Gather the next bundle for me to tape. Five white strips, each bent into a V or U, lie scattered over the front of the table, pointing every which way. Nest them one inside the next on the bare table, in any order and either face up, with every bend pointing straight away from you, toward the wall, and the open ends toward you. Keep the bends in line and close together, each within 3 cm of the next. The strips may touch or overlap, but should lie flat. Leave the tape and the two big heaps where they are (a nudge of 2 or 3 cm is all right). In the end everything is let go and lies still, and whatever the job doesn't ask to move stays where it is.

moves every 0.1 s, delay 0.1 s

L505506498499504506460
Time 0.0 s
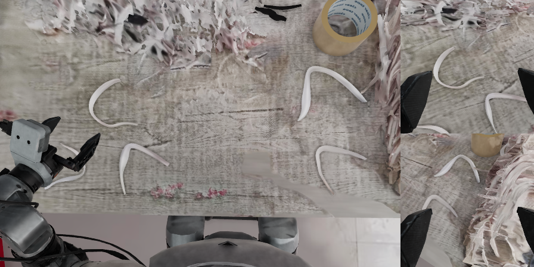C580 R581632251461557572589504545083e568616187 L427636271536559572591495459082e421634208

L509513497497509512460
L515519495496513516460
L517522495496514517479
L516521495497514518492e497493487
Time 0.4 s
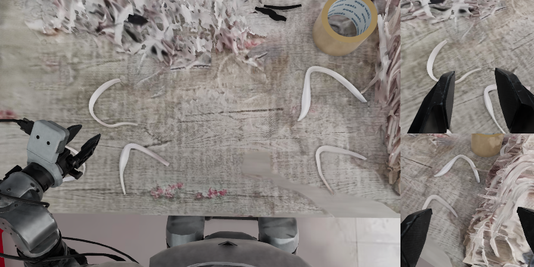C580 R581632251461557572589504545083e568616187 L432643269536568564585504448029e421633206

L516520496497514517500e495491489
L517518496497516515500
L516516497497517514500
L513515497497517514500
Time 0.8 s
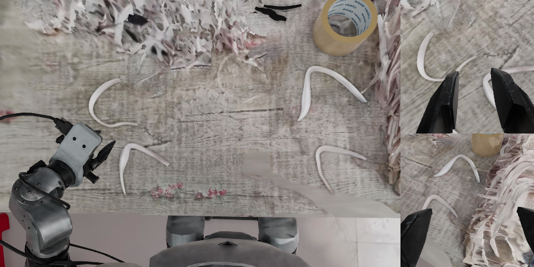C580 R581632251461557572589504545083e568616187 L437650267533577554572516433029e419630203

L510514497497516514500
L509513497497516514500
L508512498496517514500
L507511498496518513500
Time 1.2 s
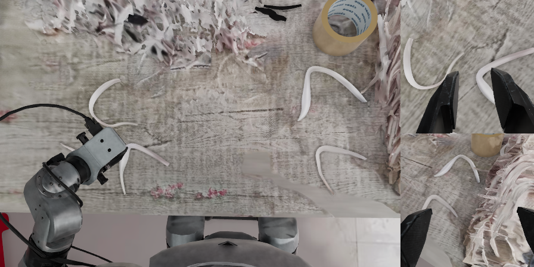C580 R581632251461557572589504545083e568616187 L441655265531585543554522418029e416626205

L506510499496518512500
L505509499496517511500
L505508499496518511500
L504508499496518510500
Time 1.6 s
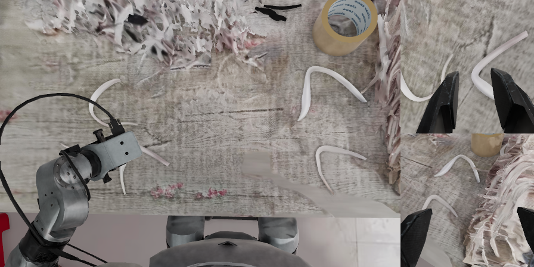C580 R581632251461557572589504545083e568616187 L443659264527591531531523408029e414621209

L503507499495519509500
L502506499495519508500
L502506500495519508500
L502505500495519508500
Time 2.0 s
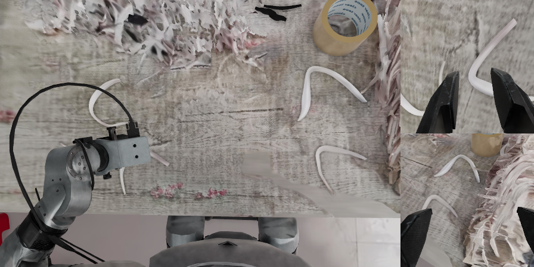C580 R581632251461557572589504545083e568616187 L445661263525595519507518402029e413618214

L501505499495519508500
L500505498494520507500
L500505499494520506500e500490516
L499504500494520505500e501490517
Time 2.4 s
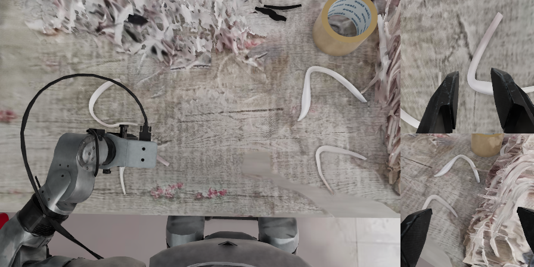C580 R581632251461557572589504545083e568616187 L446663263520598508482511402029e413616220

L500504498492519504500
L502505497491520503500
L502505498493520503500
L499504499496513502500e502494511
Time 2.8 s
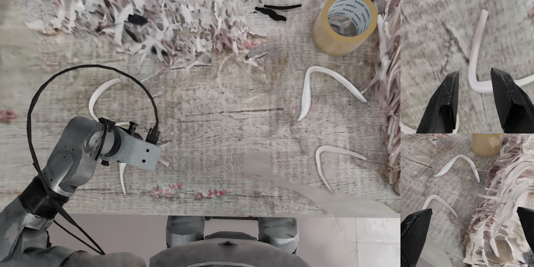C580 R581632251461557572589504545083e568616187 L447665262517598493459501409029e414614225

L498501501499506502500e500491506
L499499501
L502498502
L501496504
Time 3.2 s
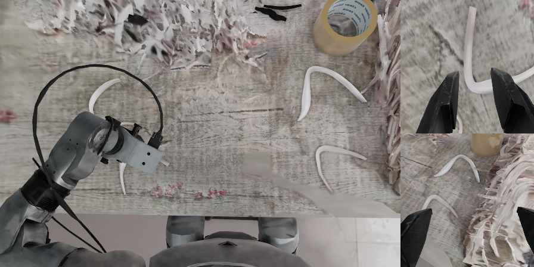C580 R581632251461557572589504545083e568616187 L446666261514598490454497411029e414614227

L501496505
L500496504
L500497503
L500498502
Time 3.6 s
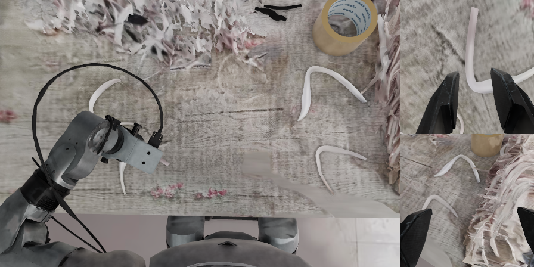C580 R581632251461557572589504545083e568616187 L446665262514599491454499411029e414613227

L500499502
hold
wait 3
L501514502
L502528503500499500500
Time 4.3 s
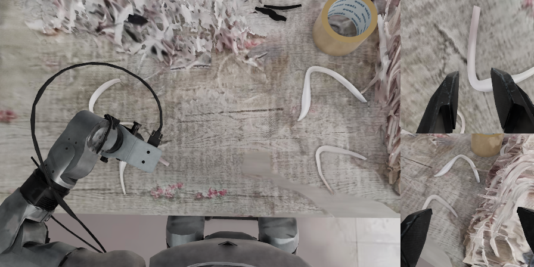C580 R581632251461557572589504545083e568616187 L447666263516598491454500411029e415614227

L500525502
L497520499
L497518498
L499517497e501501502
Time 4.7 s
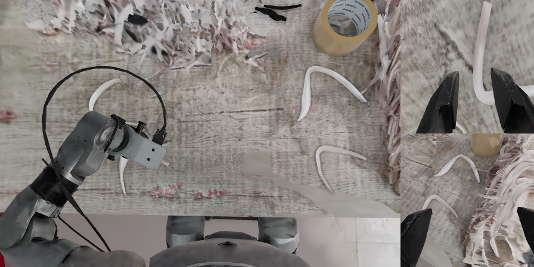C580 R581632251461557572589504545083e568616187 L447673264516598492455500411029e416617228

L499513497e500498503
L499508497499500500493
L500506496498500500493
L500505497499500500475
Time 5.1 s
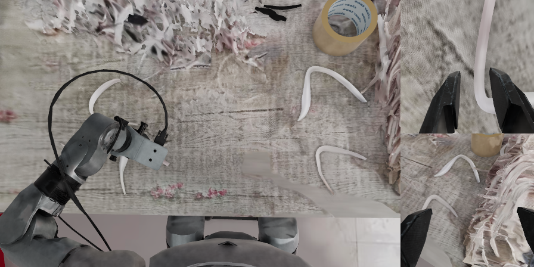C580 R581632251461557572589504545083e568616187 L446676264515599493455500411017e416617229

L500504497499500500478
L500504496499500500491
L500503496499500500491
L500503496499500500491
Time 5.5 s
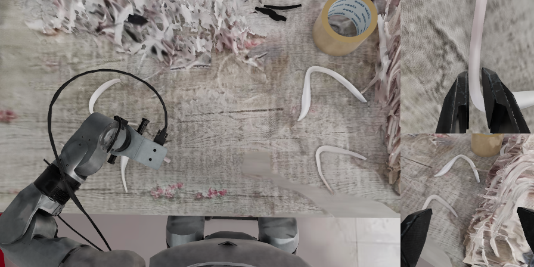C580 R581632251461557572589504545083e568616187 L446676264515599493455500411011e416616229

L500486496
L500468496
L501472497
L503485499
L502496499
